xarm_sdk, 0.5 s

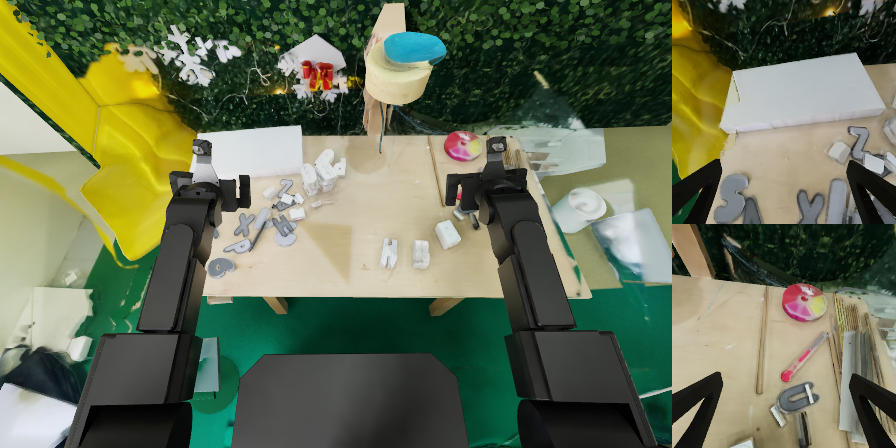R 608 -274 138, 83 -9 -55, -2 -99 13, 99. L 611 274 142, 84 9 -54, 2 -99 -14, 99. Base. Camera 216 20 656, 48 1 -88, -1 -100 -1
right.set_servo_cartesian([607.7, -273.6, 137.5, 166.8, -55.3, 10.0])
right.set_gripper_position(845)
left.set_servo_cartesian([611.3, 274.3, 142.5, -165.2, -56.3, -11.3])
left.set_gripper_position(844)
base.move(0.0, 0.0, 0.0)

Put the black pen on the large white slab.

right.set_servo_cartesian([607.5, -273.6, 137.3, 166.8, -55.2, 9.9])
left.set_servo_cartesian([611.2, 274.3, 142.5, -165.2, -56.4, -11.3])
base.move(24.9, 1.3, 0.0)
